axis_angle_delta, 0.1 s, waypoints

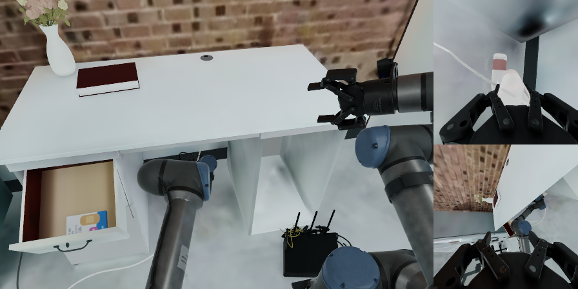R 269 -263 202, 57 71 -40, -15 -39 -91, 88. L 812 5 -568, 55 25 -79, 80 11 59, 60. Camera -272 73 603, 73 -14 -66, -19 -98 0

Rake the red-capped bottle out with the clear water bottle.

right position: 0.0 0.0 0.0; rotation: 0.42 -0.45 -0.79 0.5
left position: -0.5 -0.2 2.1; rotation: 0.26 -0.75 0.61 1.3; gripper: 2.1
